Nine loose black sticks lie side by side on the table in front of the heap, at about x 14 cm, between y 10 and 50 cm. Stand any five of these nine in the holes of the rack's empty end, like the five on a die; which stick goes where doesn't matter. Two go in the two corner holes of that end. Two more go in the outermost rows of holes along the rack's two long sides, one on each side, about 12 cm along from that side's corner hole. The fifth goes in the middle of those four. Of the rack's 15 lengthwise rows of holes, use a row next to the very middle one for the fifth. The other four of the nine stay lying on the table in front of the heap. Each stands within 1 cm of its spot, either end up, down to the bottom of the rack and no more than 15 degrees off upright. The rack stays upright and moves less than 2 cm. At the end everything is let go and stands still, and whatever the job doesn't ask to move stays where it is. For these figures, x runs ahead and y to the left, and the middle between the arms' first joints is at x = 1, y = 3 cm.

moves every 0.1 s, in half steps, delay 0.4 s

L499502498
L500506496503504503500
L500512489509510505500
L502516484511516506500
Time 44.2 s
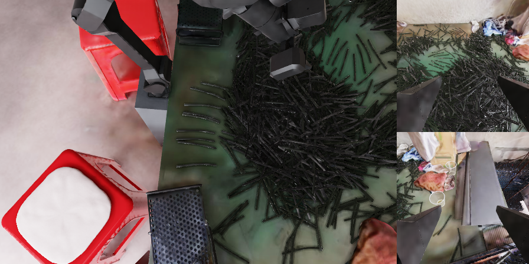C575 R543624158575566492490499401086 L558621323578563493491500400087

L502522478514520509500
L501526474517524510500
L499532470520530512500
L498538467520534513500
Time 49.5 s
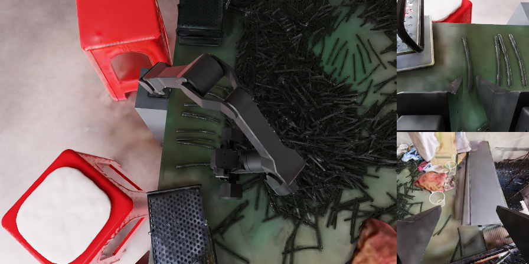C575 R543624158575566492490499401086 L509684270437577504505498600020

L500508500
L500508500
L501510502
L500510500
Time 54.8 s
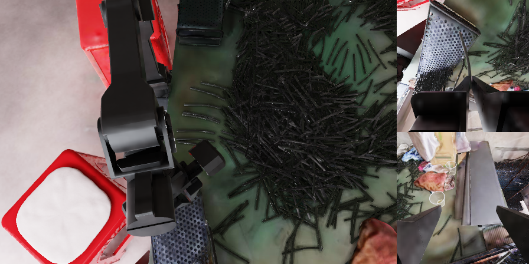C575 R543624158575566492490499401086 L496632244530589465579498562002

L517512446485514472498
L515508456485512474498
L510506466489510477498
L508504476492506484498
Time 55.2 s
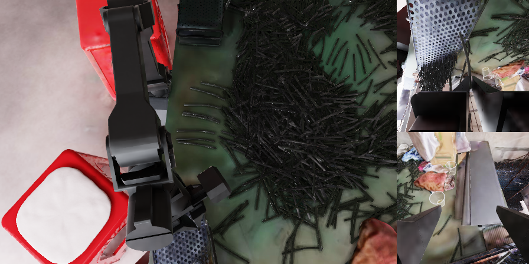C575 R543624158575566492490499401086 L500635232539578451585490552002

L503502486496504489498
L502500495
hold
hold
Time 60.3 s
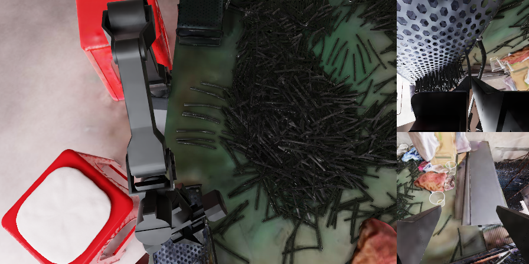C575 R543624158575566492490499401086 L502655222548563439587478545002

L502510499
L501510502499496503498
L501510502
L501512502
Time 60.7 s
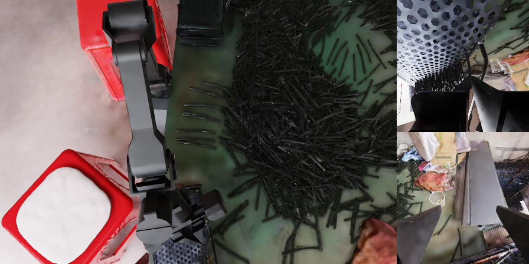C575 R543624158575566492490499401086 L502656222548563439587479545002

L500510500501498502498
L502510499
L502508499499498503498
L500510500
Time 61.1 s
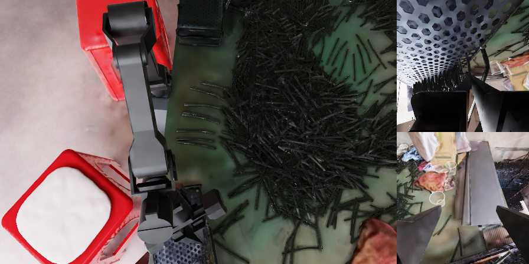C575 R543624158575566492490499401086 L502658222548563439586481547002

L500506500
L500504500
hold
hold
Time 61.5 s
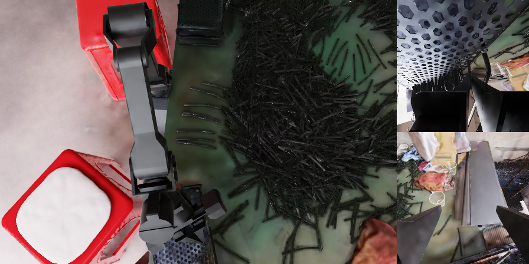C575 R543624158575566492490499401086 L502660222548564440586481548002

hold
hold
L500500500500500500514
L500500500500500500509
L500500500500500500508
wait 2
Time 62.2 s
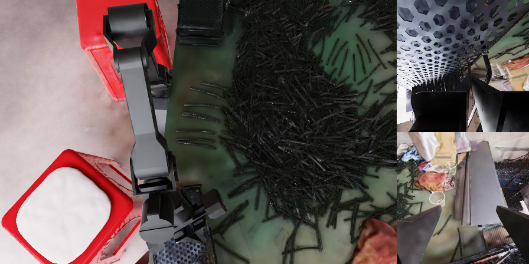C575 R543624158575566492490499401086 L502660222548564440586482548002

hold
hold
hold
L499484503
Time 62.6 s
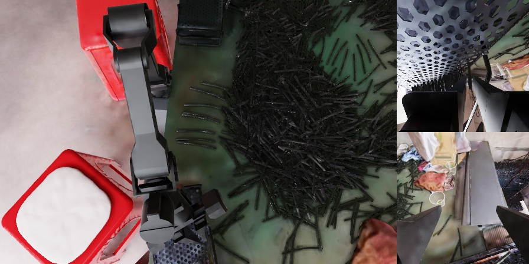C575 R543624158575566492490499401086 L502660223548564440586482548011

L500466506
L504440520500498504500
L507428534503496507500
L508426548506494510500
L509432555508492514500
L510440563508490516517
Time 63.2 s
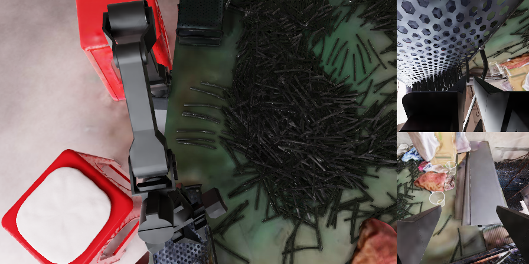C575 R543624158575566492490499401086 L503656224548564440585482549011

L509442567508490516517
L505466541506494509507
L501486513
hold
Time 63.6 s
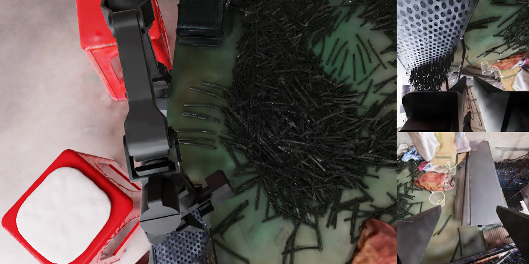C575 R543624158575566492490499401086 L504642233545571446584486552016

hold
L506514504503498503500
L521552515517492515500
L535600535534484532500
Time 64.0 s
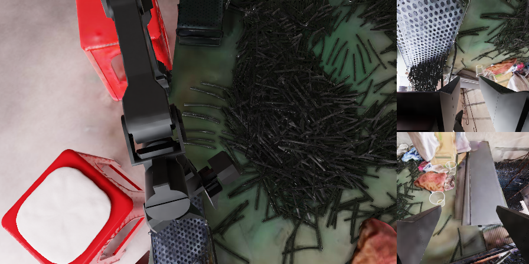C575 R543624158575566492490499401086 L505636240543575449583489555028

L545634564549476547500
L540650592557466563500
L528648614558454576500
L508628624555444584500
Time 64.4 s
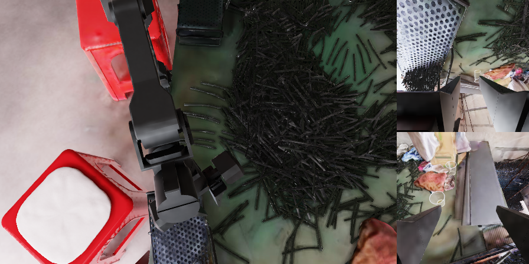C575 R543624158575566492490499401086 L508643242540581457581490557028

L490600622551440585500
L478568608543440582500
L475540583534444570500
L479520556524454555500
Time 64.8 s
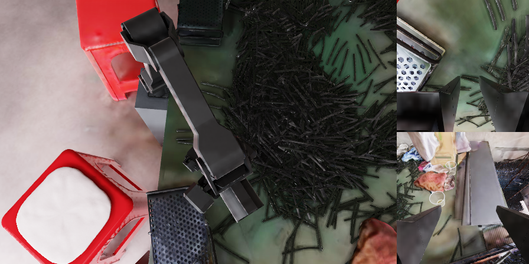C575 R543624158575566492490499401086 L515671262503600499565499576028

L488510529515472533500
L495502509505488513500
hold
hold
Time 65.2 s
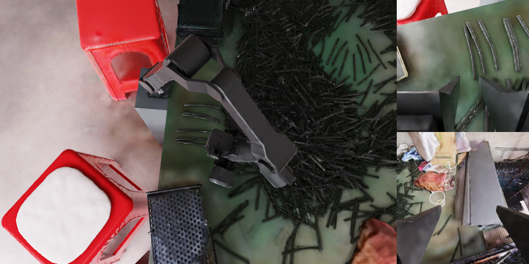C575 R543624158575566492490499401086 L511683282449585515529501596028

hold
hold
L500504500501498502487
L498508501501494502487
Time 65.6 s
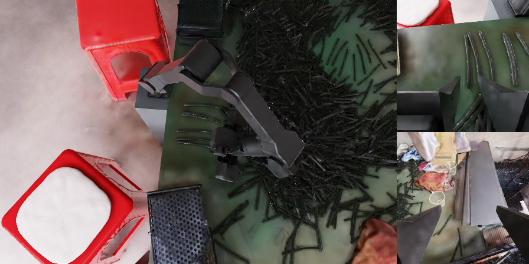C575 R543624158575566492490499401086 L510684284439578513521499598028

L498510501501492504500
L500510500501492504500
L500506500
L500506500
L500508500
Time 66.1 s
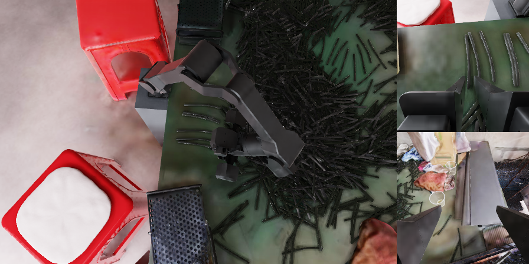C575 R543624158575566492490499401086 L509685284438578512518499598015

L500510500
L500512500
L500510500
L500510500
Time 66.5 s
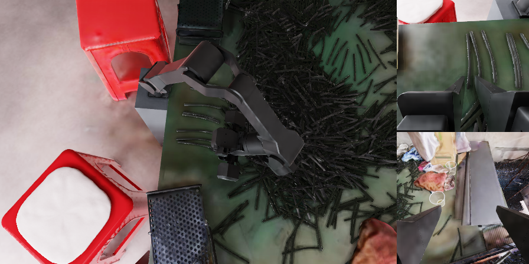C575 R543624158575566492490499401086 L509686284437577511516499599016

L500500500
L500500500
hold
hold
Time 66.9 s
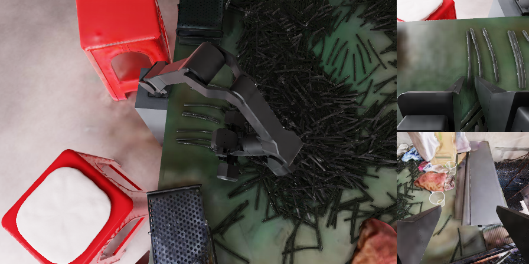C575 R543624158575566492490499401086 L509688284437577511515499599016

L500502500500500500484
L500500500500500500484
hold
hold
hold
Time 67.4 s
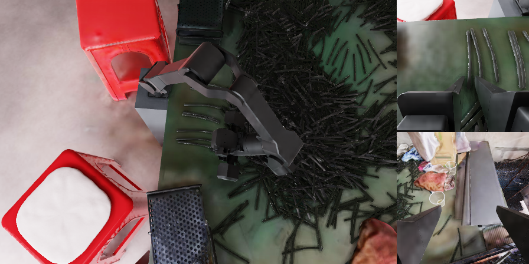C575 R543624158575566492490499401086 L509688284437577510515499599009

hold
L494478491499500498498
L491458482497502497498
L480432465489508487498
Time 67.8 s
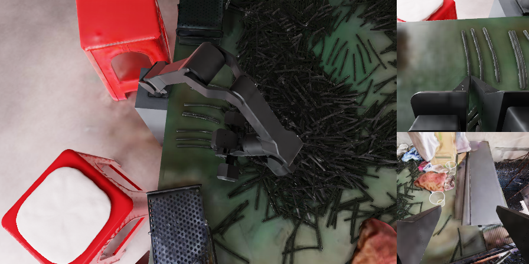C575 R543624158575566492490499401086 L509688284437577510515499599002

L471418449479514478498
L465414439475516473498
L464418437475516473498
L464420437475516473498
L464418437475518473498
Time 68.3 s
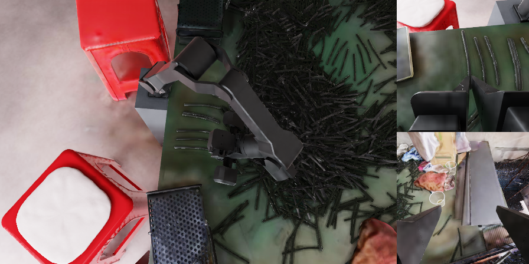C575 R543624158575566492490499401086 L507679279442581509519502598002

L464418437474518472498
L464420435474518472498
L462420436475516473498
L462420436475516473498
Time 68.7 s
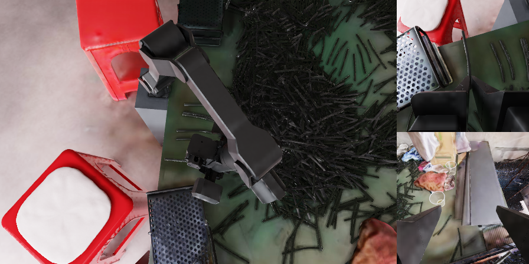C575 R543624158575566492490499401086 L501663267459591500532514594002

L462420436475518473498
L462422436475518473498
L461422434473518474498
L461422434475516473498
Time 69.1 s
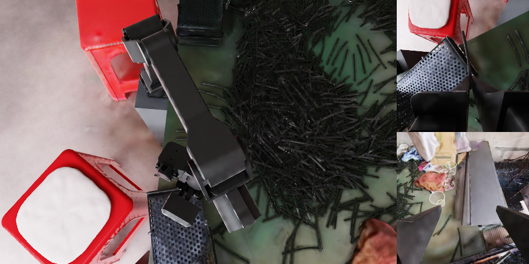C575 R543624158575566492490499401086 L493647254476596489547522586002

L476452460484510482498
L492482486493504494498
hold
hold
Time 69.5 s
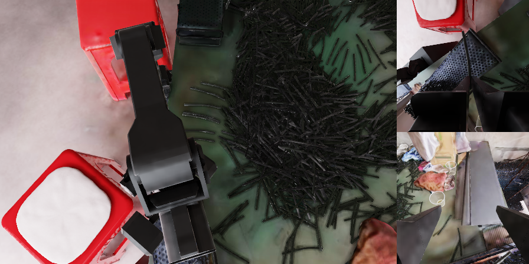C575 R543624158575566492490499401086 L486632240492596473561526575002

hold
hold
L497500499
L499504492496504495498
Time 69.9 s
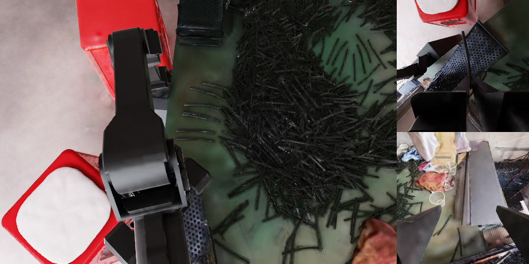C575 R543624158575566492490499401086 L485628236497595469565526572002

L499510481493512488498
L497514471489518483498
L495516465487520477498
L491516461483522472498
L490518459481524469498
L488518459480526467498
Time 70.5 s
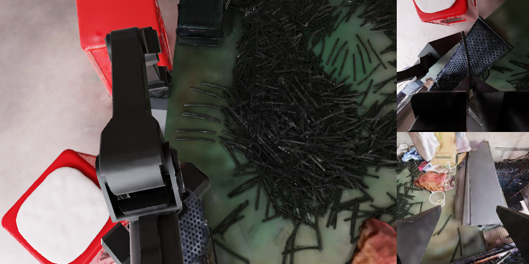C575 R543624158575566492490499401086 L484629234499594466570525567002

L484518459480526467498
L479516463480524467498
L479516469480522467498
L477514475480522467498
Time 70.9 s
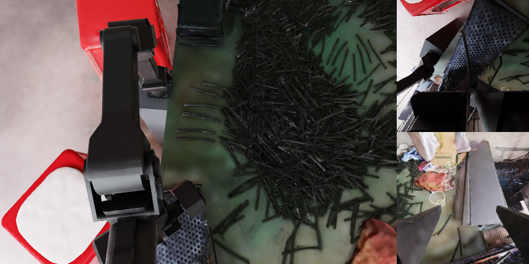C575 R543624158575566492490499401086 L482633226510588454584517552002

L479510480481518469498
L480508487483516472498
L482506492484512476498
L485506495488510481498
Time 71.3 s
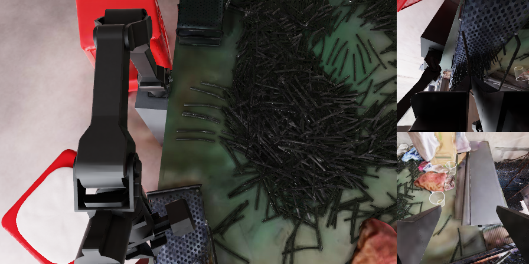C575 R543624158575566492490499401086 L478637219519578440594503535002

L490504497492506486498
L493502498494504491498
hold
hold
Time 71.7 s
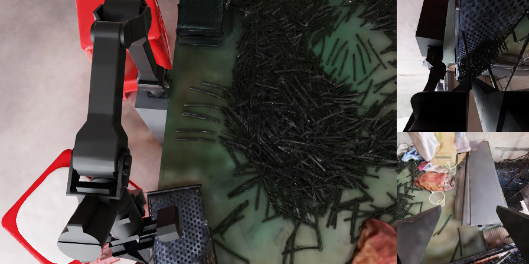C575 R543624158575566492490499401086 L474639217525566429596489524002

hold
hold
hold
L500504500
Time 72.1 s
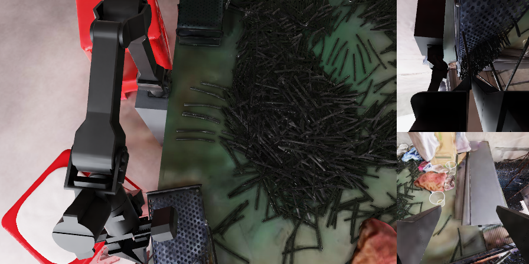C575 R543624158575566492490499401086 L473639216527562426596485522002

L500508500503498501498
L500510500
L502508499
L500508500
L498508501
L500510500
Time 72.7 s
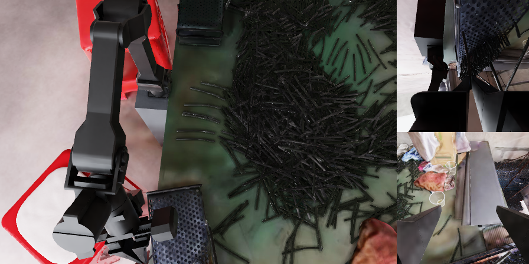C575 R543624158575566492490499401086 L473640216527563427596485522002

L499512498
L500512500
L498510501
L500510500
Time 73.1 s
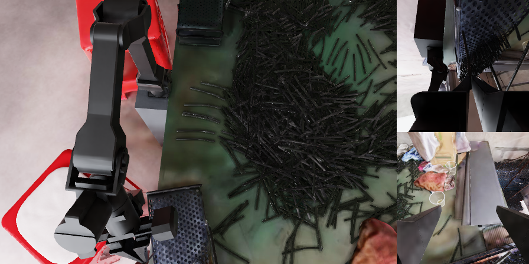C575 R543624158575566492490499401086 L473641216527563427596485523002

L500510500
L500510500
L500512500
L500512500
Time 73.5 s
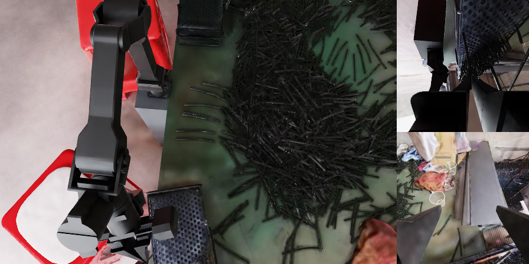C575 R543624158575566492490499401086 L473643216527563427596485523002

L500512500
L500512500
L500508500
L500508500
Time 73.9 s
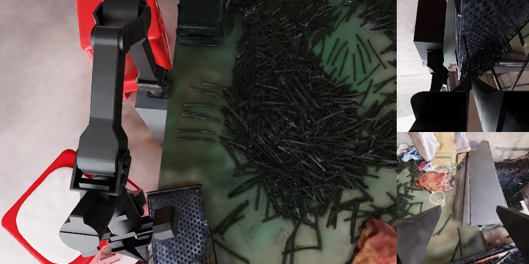C575 R543624158575566492490499401086 L473644216527563427596485523002

L500510500
L502510499
L503512501499498503498
L501512502
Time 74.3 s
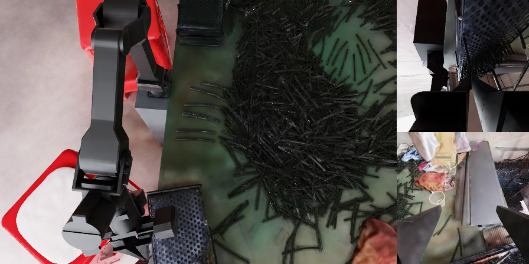C575 R543624158575566492490499401086 L473646216527563427596485523002

L500512500
L500510500
L500508500
L500510500
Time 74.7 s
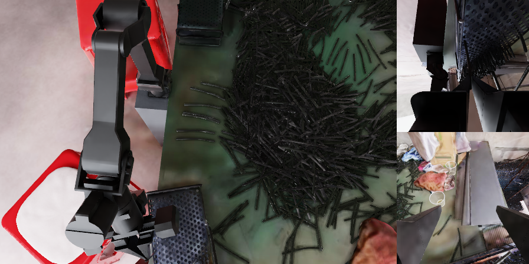C575 R543624158575566492490499401086 L473648217527563427596485523002

L500508500
L500512500
L500512500
L500512500
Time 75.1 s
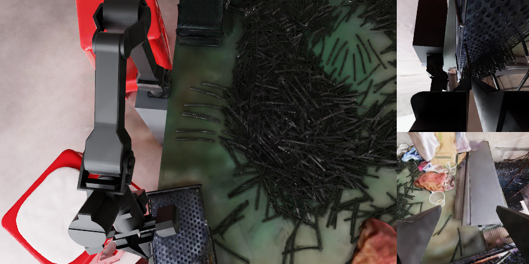C575 R543624158575566492490499401086 L473650217527563427596486524002

L500512500
L500510500
L500512500
L500512500
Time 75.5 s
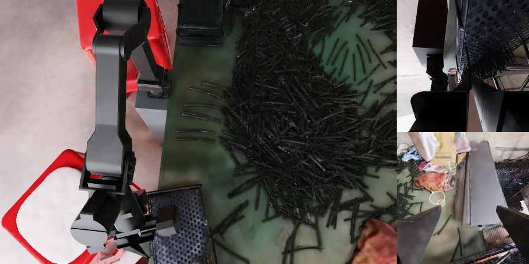C575 R543624158575566492490499401086 L473652217527563427596486524002

L500512500
L500510500
L500510500
L500510500
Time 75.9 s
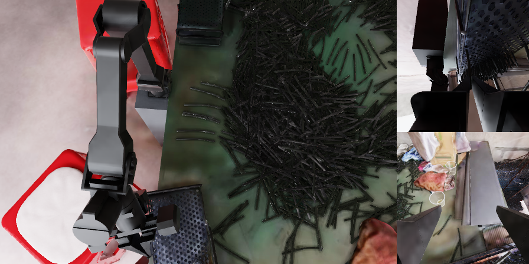C575 R543624158575566492490499401086 L473653217527563427596486524002

L500510500
L500510500
L500510500
L500512500
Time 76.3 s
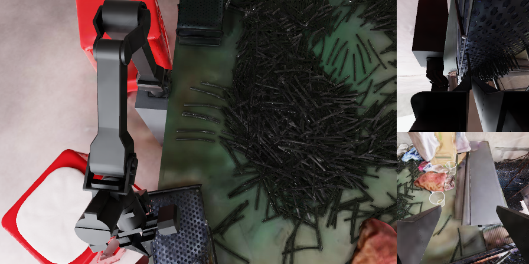C575 R543624158575566492490499401086 L473655217527563427596486524002

L502512499
L502512499
L500510500
L500512500
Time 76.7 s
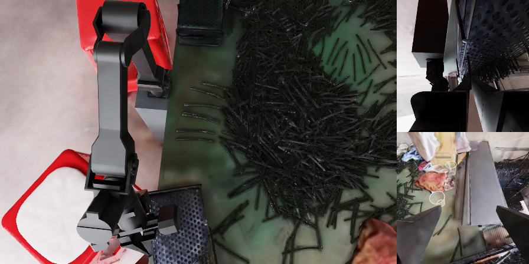C575 R543624158575566492490499401086 L473657217527563427596486524002

L500512500501498502498
L500512500
L500508500
L500506500
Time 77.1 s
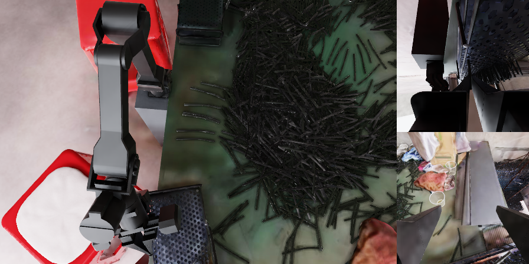C575 R543624158575566492490499401086 L473658217527563427596486524002

hold
hold
hold
L500502500500500500514
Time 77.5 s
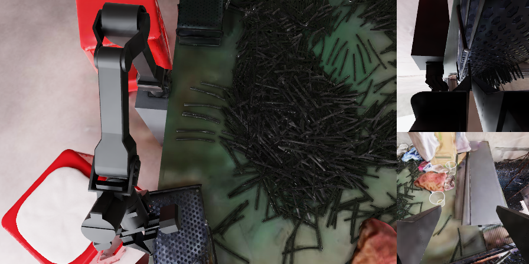C575 R543624158575566492490499401086 L473660217527563427596487524002

L500502500500500500509
L500500500500500500508
hold
hold
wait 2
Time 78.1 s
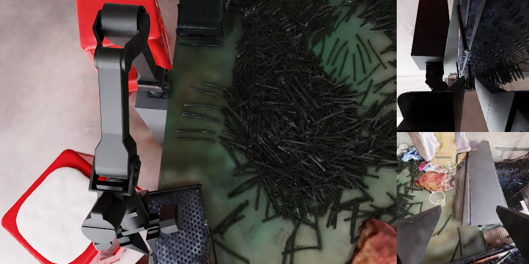C575 R543624158575566492490499401086 L473660217527563427596487524012

hold
L502478506
L504458511
L517430532505496507500
L528416549510490513500
L535416566514486518500
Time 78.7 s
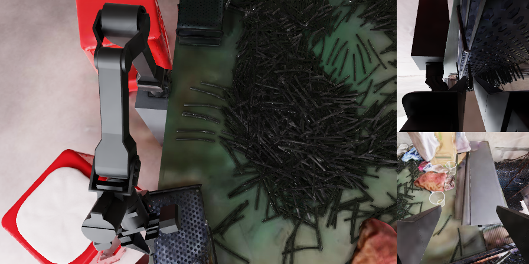C575 R543624158575566492490499401086 L473660217527563428596487524011

L536422570514484520500
L538430575517484521517
L539430577517484521517
L540434579517484521507
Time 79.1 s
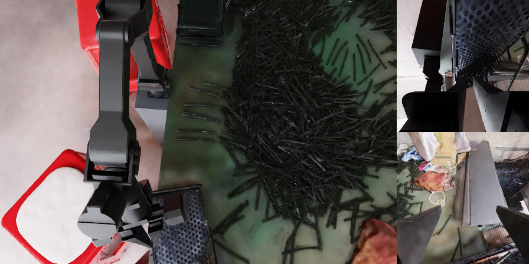C575 R543624158575566492490499401086 L477646224527568432595491528011

L540434581517482521500
L525460548510490513500
L508486516502498506500
hold
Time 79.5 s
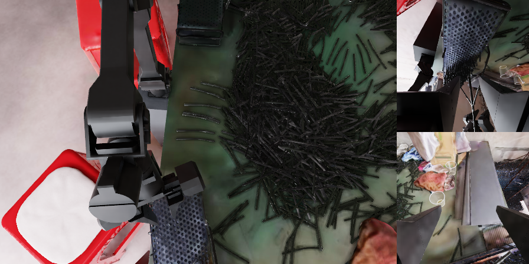C575 R543624158575566492490499401086 L485632238524579443592500539029

hold
L507514502505496502500
L529552508519488510500
L556600521536476520500
